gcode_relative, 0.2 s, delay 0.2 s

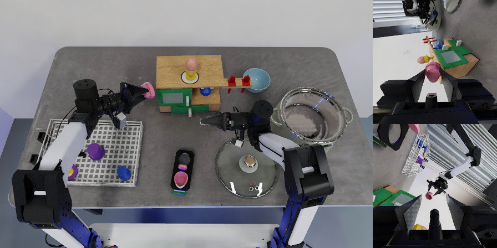R 379 -56 197, -2 100 0, -51 -1 86, 60. L 464 143 229, 47 -85 -24, 1 28 -96, 40. Camera -4 8 915, 46 -1 -89, 0 -100 1

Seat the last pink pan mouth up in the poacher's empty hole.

T1 G91 G1 X0.0 Y0.0 Z0.3 A0.0 B0.0 C0.0 S60.8
T2 G91 G1 X-23.3 Y-33.7 Z-20.8 A-1.6 B-7.3 C-9.0 S0.0
